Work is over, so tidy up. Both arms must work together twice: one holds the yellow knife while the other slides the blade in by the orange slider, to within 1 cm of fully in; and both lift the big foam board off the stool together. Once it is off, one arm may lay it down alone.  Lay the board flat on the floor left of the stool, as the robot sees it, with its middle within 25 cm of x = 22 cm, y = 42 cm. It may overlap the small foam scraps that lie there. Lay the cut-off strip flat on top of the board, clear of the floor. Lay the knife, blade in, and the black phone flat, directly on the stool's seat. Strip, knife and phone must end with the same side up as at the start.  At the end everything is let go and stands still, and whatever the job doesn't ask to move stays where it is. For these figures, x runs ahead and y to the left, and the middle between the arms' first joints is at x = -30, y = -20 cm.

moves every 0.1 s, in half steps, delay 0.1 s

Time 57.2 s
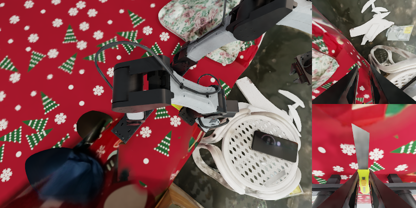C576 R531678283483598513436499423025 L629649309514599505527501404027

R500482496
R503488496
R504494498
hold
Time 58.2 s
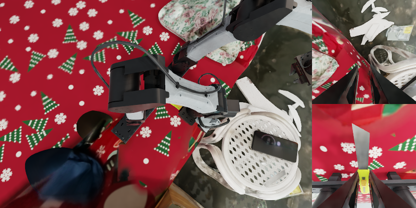C576 R531675283484598513434499425024 L628649308514599504527500404027

R506416486500566500490 L435494432487478513500
R504406485502576504490 L425492430484474517500
R499406485503582505490 L422490429485472519500
R505426470504584509490 L423492431485470519500
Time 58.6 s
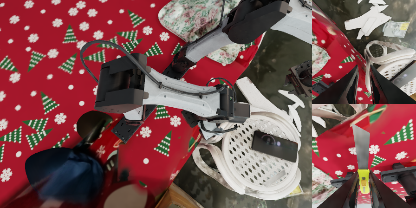C576 R535662279493598516414502450024 L620648297509600499533496406027

R513444460504586509490 L423494431486468521500
R531470437506586508490 L421496432484468521500
R548490425506586508490 L423494431484468521500
R560506414506584508490 L423494431484468521500
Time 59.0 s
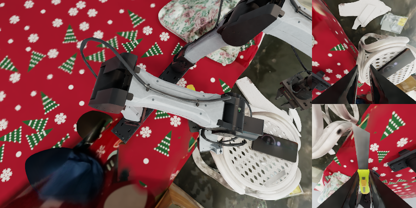C576 R540652270501598519400502492024 L609647285502600492544492411027

R567510411505582506490 L425494430484468521500
R573508410503582501490 L425494430486468521500
R578506405501582497490 L427494429486468521500
R582512405501578497490 L433494428486470521500
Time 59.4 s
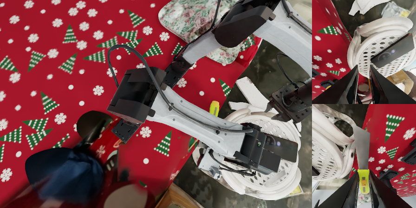C576 R549652255505598519406499535024 L597646273495599485555490417027

R586516404501576497490 L436496429486470521500
R581526420502554499490 L442498433488474521500
R573532435502534499490 L443498435488476521500
R548528462502516499490 L446498437491480522500
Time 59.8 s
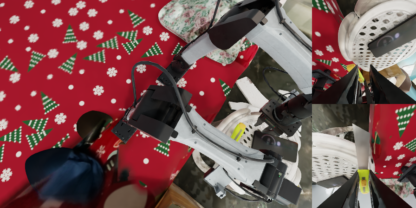C576 R561653240512598515423499564024 L587646262489597478564490424027

R527520482502508499490 L449502438491482522500
R511512495 L450504440494486523500
R509508496 L454508438495488525500
R509508496 L457510436497488526500
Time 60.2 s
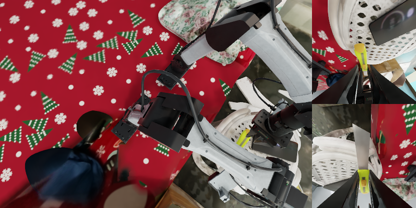C576 R564655237512598515426498568024 L578645253482594472569492428027

R509508496 L457514436497490526500
R509508496 L463526444499490525500
R507508496 L468534453500492522500
R505508497 L484532468501492515500
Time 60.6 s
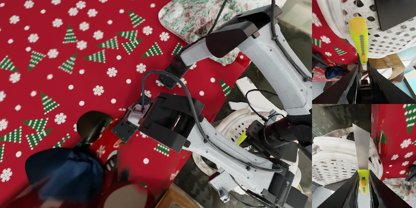C576 R565656237513598516427499568024 L572645245474592469571497430027

R504504498 L492526479501494511500
L497522490503496510500
L497522495504498509500
L496522497504498509500
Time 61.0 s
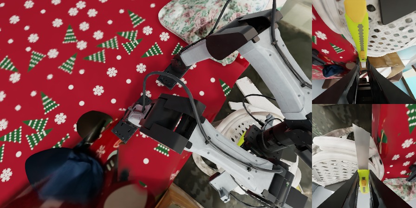C576 R566656237513598516427499568024 L570646242473590467573497431027

L496522497506498508500
L497520499505498506500
L497514499504498504500
L498504501
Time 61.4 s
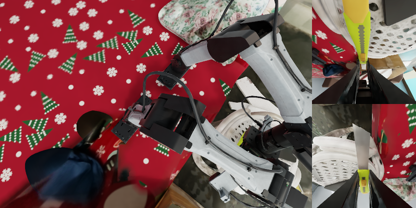C576 R566656237513598516427499568024 L570649242470590469573500432027

hold
hold
L498510501500502500500
L496522500
L496528500500504500500
